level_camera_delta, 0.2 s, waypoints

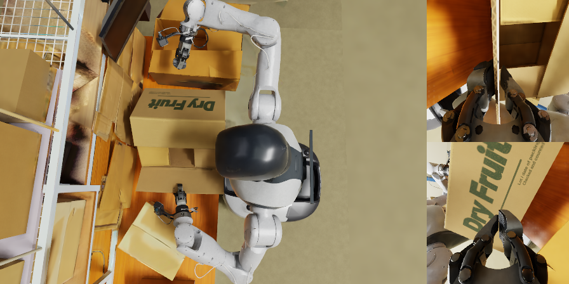R -153 1111 529, -30 54 -79, -32 72 62, 0. L -155 1244 8, -17 56 81, 3 -82 57, 3. Camera 1485, 0 99 17, 100 0 0

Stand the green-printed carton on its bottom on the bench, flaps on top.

R500501501500500500500 L487480469500501500497
